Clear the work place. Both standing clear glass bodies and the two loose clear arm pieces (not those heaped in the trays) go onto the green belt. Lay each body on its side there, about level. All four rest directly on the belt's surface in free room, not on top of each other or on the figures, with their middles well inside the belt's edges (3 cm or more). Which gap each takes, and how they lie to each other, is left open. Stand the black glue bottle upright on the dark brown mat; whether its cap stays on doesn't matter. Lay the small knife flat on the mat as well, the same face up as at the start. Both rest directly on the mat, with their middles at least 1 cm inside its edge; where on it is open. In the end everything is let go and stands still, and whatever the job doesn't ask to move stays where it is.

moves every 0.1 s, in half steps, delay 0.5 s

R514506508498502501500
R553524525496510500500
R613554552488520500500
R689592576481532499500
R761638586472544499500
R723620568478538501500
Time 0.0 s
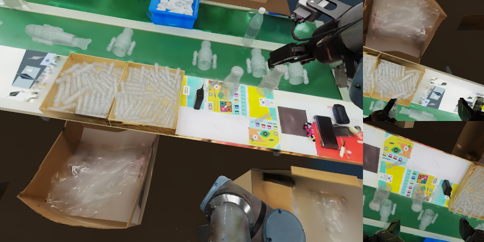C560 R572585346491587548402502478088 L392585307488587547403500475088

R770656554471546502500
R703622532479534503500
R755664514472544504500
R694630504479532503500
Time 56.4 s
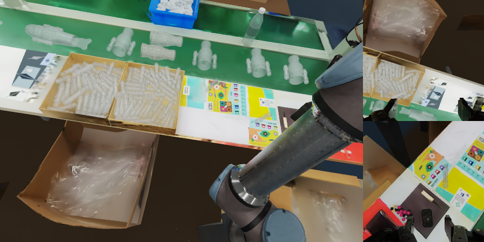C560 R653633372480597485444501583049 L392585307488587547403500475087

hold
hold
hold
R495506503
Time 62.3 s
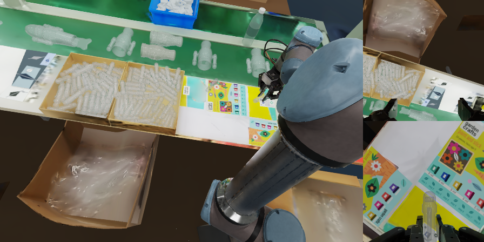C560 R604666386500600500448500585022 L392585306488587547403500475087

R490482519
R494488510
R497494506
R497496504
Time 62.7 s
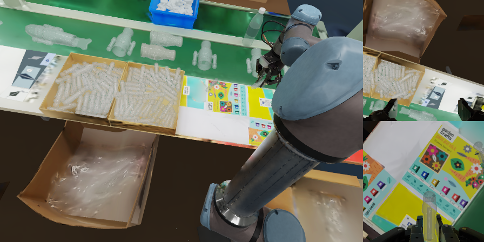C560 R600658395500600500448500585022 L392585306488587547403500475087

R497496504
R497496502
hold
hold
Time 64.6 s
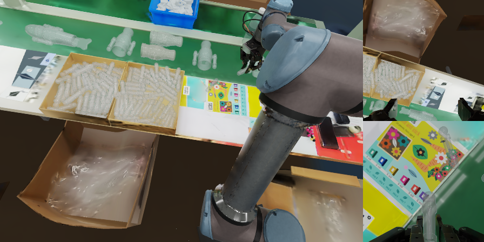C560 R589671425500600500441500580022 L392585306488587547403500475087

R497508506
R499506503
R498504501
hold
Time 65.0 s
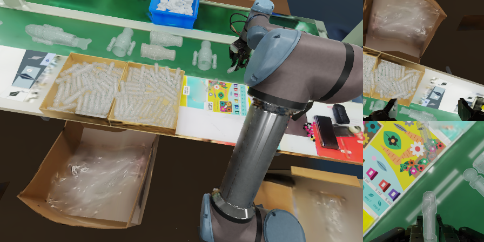C560 R583680434500600500438500578022 L392585306488587547403500475087

hold
hold
hold
R502512499
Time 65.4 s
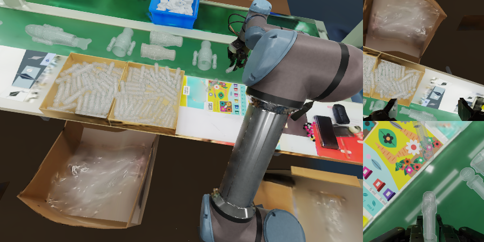C560 R583680435500600500437500578022 L392585306488587547403500475087

R502524499
R502536499
R501534497
R501530497
R501524497
R501518497500500500523
R502514499500500500523
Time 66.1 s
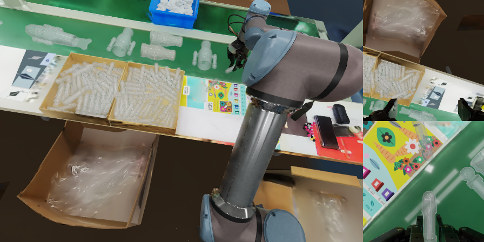C560 R582682436500600500437500578022 L392585306488587547403500475087

R502510499500500500523
R502506499500500500523
R497484495500500500517
R493462492
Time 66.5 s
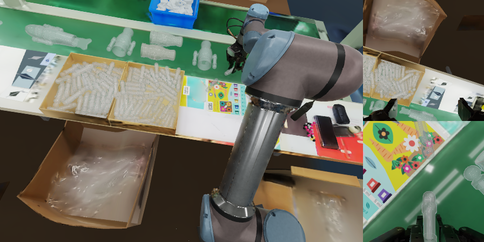C560 R582685435500600500437500578022 L392585306488587547403500475087

R483442482500500500506
R471424473500500500506
R468432472500500500506
R470444471500500500506
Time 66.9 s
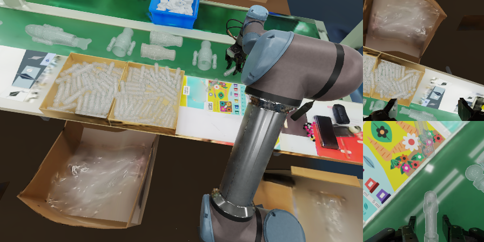C560 R582686435500600500437500578043 L392585306488587547403500475087

R479462479
R485476485
R491486491
R495490496
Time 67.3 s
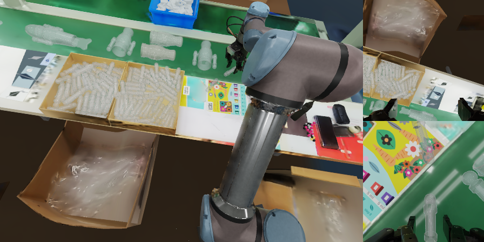C560 R580680433500600500437500578049 L392585306488587547403500475087

R498492497
R499494498
R499494498
hold
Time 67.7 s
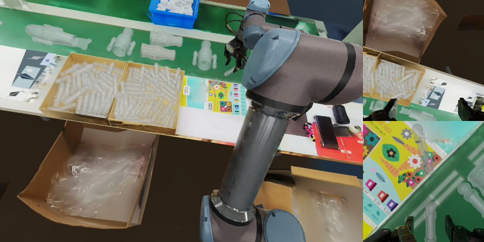C560 R578677431500600500437500578050 L392585306488587547403500475087

hold
hold
hold
hold
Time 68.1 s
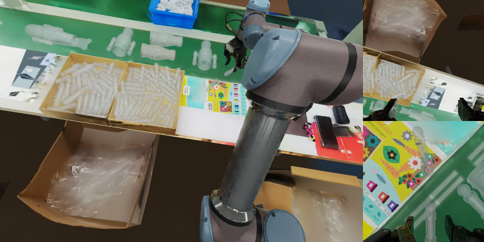C560 R578676431500600500437500578050 L392585306488587547403500475087

hold
R469502476500490500500
R403506419500470500500
R342508359500450500500
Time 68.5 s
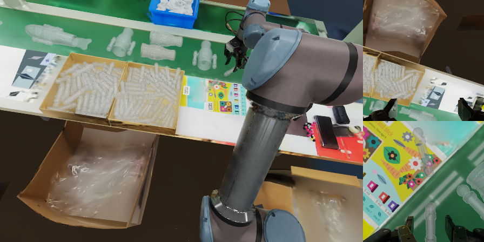C560 R578675431500600500437500578050 L392585306488587547403500475087

R329508341500444500500
R365508369500456500500
R414506411500470500500
R454504450500484500500
R477502476500492500500
R490500490
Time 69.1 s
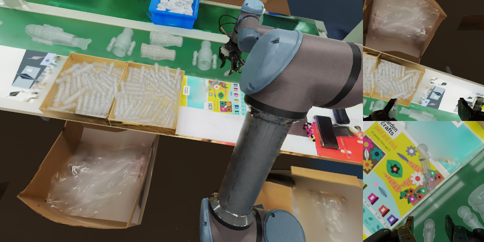C560 R565676420500600500428500569050 L392585306488587547403500475087

R495500496
hold
hold
hold
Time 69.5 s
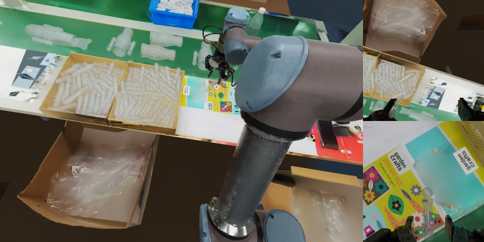C560 R555677410500600500420500560050 L392585306488587547403500475087

hold
hold
R504512503
R504524503
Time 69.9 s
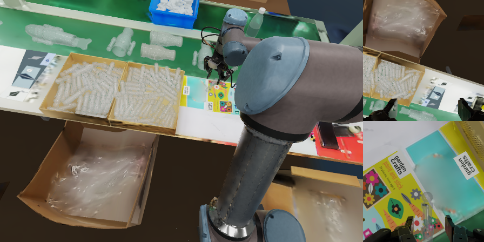C560 R554677409500600500419500559050 L392585306488587547403500475087

R505536504500498500500
R503536501
R502540499
R502542499
R502548499
R502540499
R502536499
R501530497
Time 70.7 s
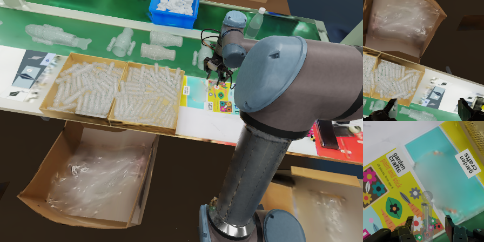C560 R554680409500600500419500559050 L392585306488587547403500475087

R501522497
R501516497
R501510497500500500460
R501508497500500500460
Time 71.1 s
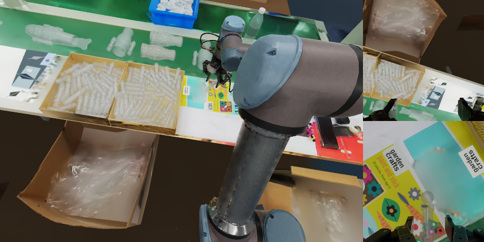C560 R554684410500600500419500558050 L392585306488587547403500475087

R501506497500500500460
R502504499
R502502499500500500463
R500500500500500500478
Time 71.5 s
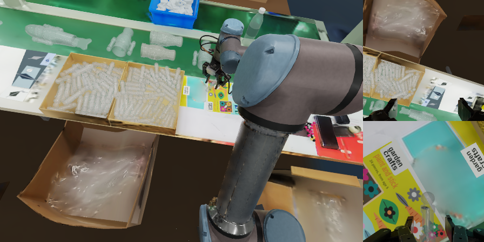C560 R554686410500600500419500558050 L392585306488587547403500475087

R502482503500500500479
R505466509500500500479
R515434524
R524404544
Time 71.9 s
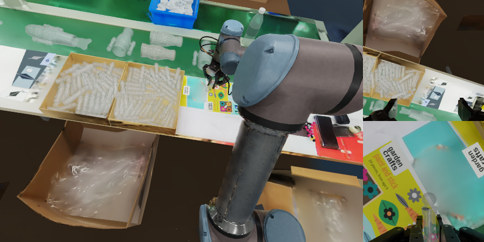C560 R554687409500600500419500558022 L392585306488587547403500475087

R534384561
R540376572
R540384572
R537394566
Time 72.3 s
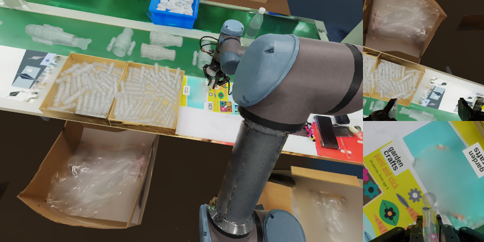C560 R555686409500600500419500558022 L392585306488587547403500475087

R529418552
R522440540
R515462526
R509474516
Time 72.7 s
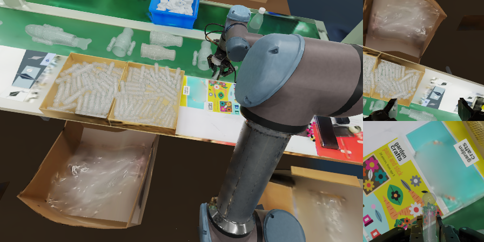C560 R558675416500600500419500558022 L392585306488587547403500475087

R505484509
R503490505
R502492503
R499494503
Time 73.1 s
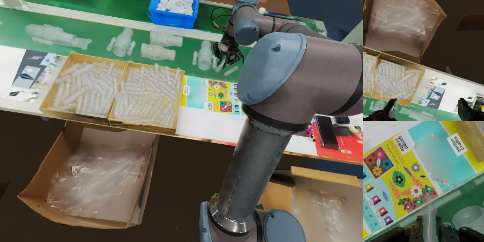C560 R562664423500600500419500558022 L392585306488587547403500475087

R499496503
hold
hold
hold
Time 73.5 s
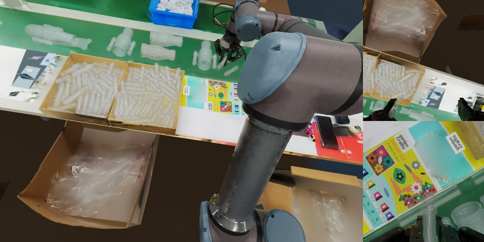C560 R563663424500600500419500558022 L392585306488587547403500475087

hold
hold
R504504511500502500490
R521512546500508500490
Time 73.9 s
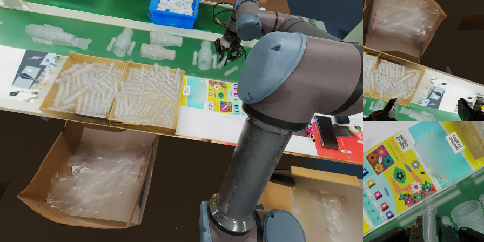C560 R563662424500600500419500558022 L392585306488587547403500475087

R543526593500516500490
R569546638500524500490
R592566671500532500490
R607584685500538500490
R612596678498538501490
R606596654498536501490
R585580615500528500490
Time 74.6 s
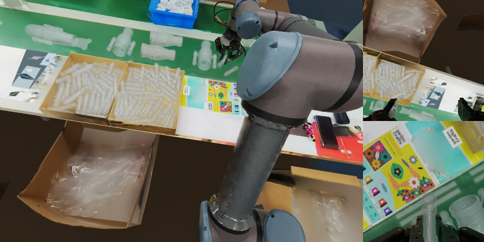C560 R566664431500600500421500561022 L392585306488587547403500475087

R558556575500518500490
R535534542500510500490
R519518522
R510510510
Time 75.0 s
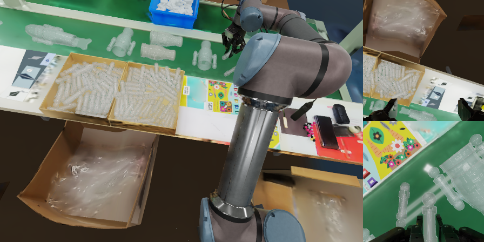C560 R578674453500600500431500573022 L392585306488587547403500475087

R506504503
R505502502
hold
hold
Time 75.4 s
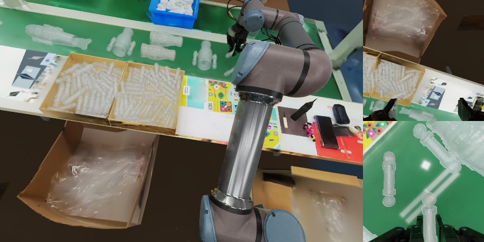C560 R585680462500600500437500577022 L392585306488587547403500475087

hold
hold
hold
hold
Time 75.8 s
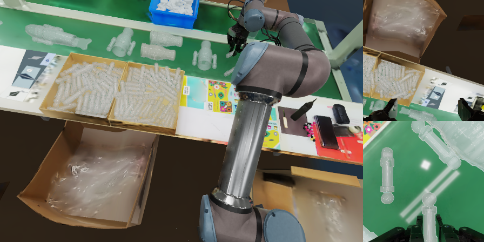C560 R585681462500600500437500578022 L392585307488587547403500475087

R497512499
R497524499
R497536499
R497534499
R497532499
R497526499
R498520501500500500523
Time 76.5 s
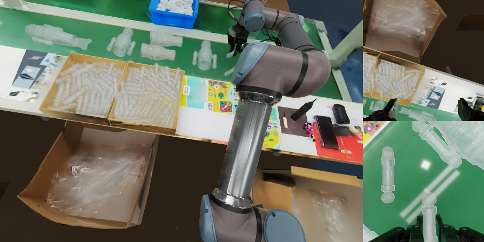C560 R586681462500600500437500578022 L392585307488587547403500475087

R498516501500500500523
R498510501500500500523
R497508499500500500523
R499486498500500500517
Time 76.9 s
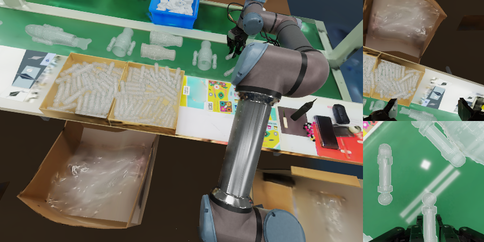C560 R586685462500600500437500578022 L392585307488587547403500475087

R498468497
R497430495
R498394492
R499366489
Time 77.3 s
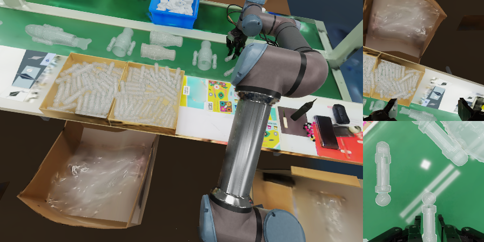C560 R586686462500600500437500578043 L392585307488587547403500475087

R497352486
R497360483500500500540
R497372483500500500540
R498398485500500500540
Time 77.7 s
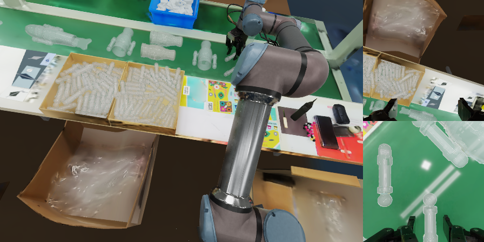C560 R586684462500600499437500578045 L392585307488587547403500475087

R499422489502500499540
R499446494502500499530
R501464497502500499516
R500478500
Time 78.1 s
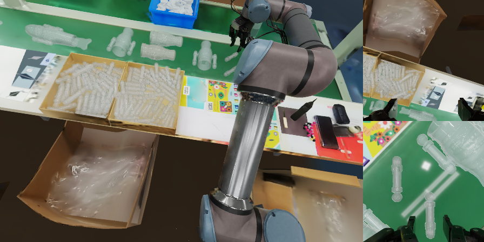C560 R585667460500600499437500578045 L392585306488587547403500475087

R500484500
R500488500
R500490500
R500490500
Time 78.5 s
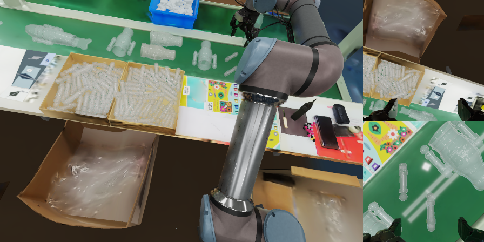C560 R585659458500600499437500578084 L392585307488587547403500475087

R500494500
hold
hold
hold
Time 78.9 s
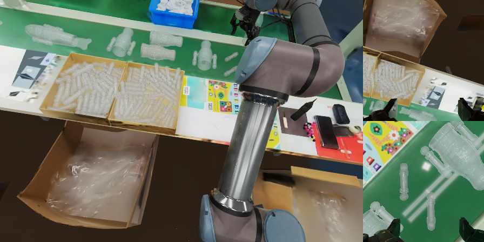C560 R585658458500600499437500578087 L392585307488587547403500475087

hold
hold
hold
hold
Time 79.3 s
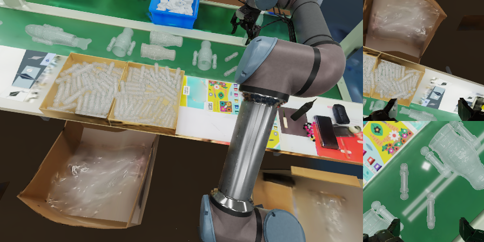C560 R585657458500600500437500578087 L392585307488587547403500475087

hold
hold
hold
hold
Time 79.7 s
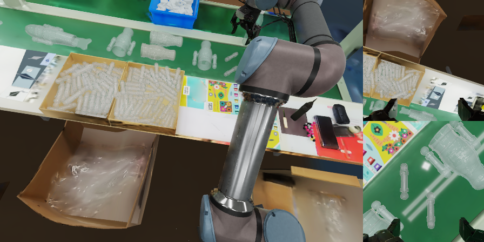C560 R585657458500600500437500578087 L392585307488587547403500475087

hold
hold
hold
hold
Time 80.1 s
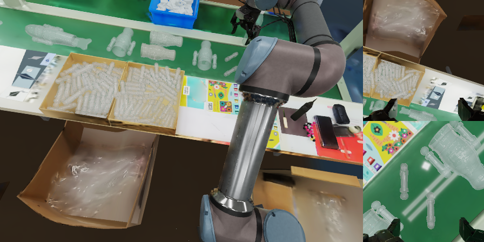C560 R585657458500600500437500578087 L392585307488587547403500475087

done
